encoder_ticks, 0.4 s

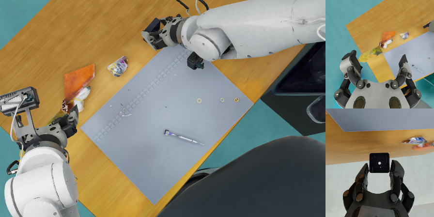R joints 9 -61 -46 -83 -149 -15 0, 542 -124 81, 54 33 -77, -41 91 10, 62. L joints 80 -79 -81 -129 81 6 -86, 425 196 228, 64 -9 -76, -16 -99 -2, 110. Camera 211 28 1044, 14 -7 -99, -47 -88 0
2148,1358,1521,1106,353,1877,2044,62,2964,1147,1132,581,2966,2120,1065,110

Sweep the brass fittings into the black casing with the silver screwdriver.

2188,1488,1557,929,440,1798,2099,21,2635,1510,1529,610,2697,2526,1052,101
